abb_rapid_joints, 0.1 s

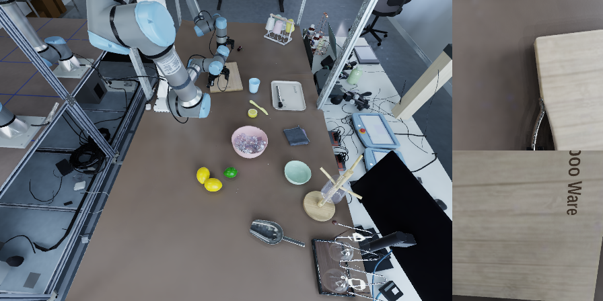R joints 15 -32 71 -86 122 71, 209 127 24, -37 7 -93, 12 -98 -12, 0. L joints -27 -80 -112 -123 -108 -74, 283 444 20, 0 -1 -100, 5 -100 1, 8. Camera 421 -1127 1002, -4 57 -82, 100 7 0
T_ROB_R: MoveAbsJ [15.2,-31.6,71.4,-85.9,122.2,70.6], vmax, fine, tool0;
T_ROB_R: g_MoveTo 0.0;
T_ROB_L: MoveAbsJ [-26.6,-79.5,-111.5,-122.9,-108.2,-74.3], vmax, fine, tool0;
T_ROB_L: g_MoveTo 7.7;

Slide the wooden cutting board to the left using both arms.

T_ROB_R: MoveAbsJ [15.0,-28.4,67.3,-84.8,122.0,70.8], vmax, fine, tool0;
T_ROB_L: MoveAbsJ [-27.8,-77.6,-110.6,-125.3,-109.0,-73.2], vmax, fine, tool0;
T_ROB_L: g_MoveTo 0.0;
